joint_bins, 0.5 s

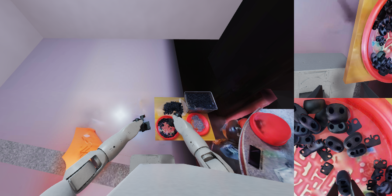R joints -7 -9 21 52 -57 -46 -34, 441 -195 60, 2 0 -100, -29 -96 0, 13. L joints 9 24 -50 -70 91 36 -29, 397 52 122, 7 -37 -93, 17 -91 38, 37. Torso joints -169. Base. Camera 161 59 1106, 49 0 -87, 0 -100 0

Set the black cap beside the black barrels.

130 110 155 141 145 113 159 18 128 128 128 128 128 128 128 109 128 128 128 128
